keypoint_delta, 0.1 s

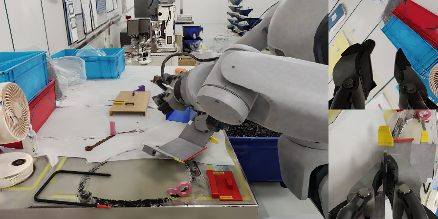R 118 349 705, -14 50 -85, -40 -81 -42, 3. L -8 211 604, -44 35 82, -50 67 -55, 20. Camera 400, 0 38 93, 100 0 0

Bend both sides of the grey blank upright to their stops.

R486479509499499499505506502 L494504537503495504499501498
